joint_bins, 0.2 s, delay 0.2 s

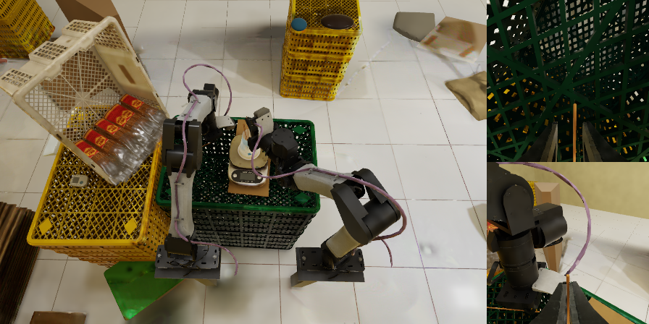R joints 35 92 42 44 0 0, 389 38 227, 82 57 -10, 57 -82 0, 1. L joints -6 134 107 -61 0 55, 452 185 21, 2 0 -100, -88 -48 -2, 18. Camera -142 39 958, 46 2 -89, 2 -100 -1

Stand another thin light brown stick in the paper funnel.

128 131 125 134 128 128 0 128 128 127 129 128 128 54
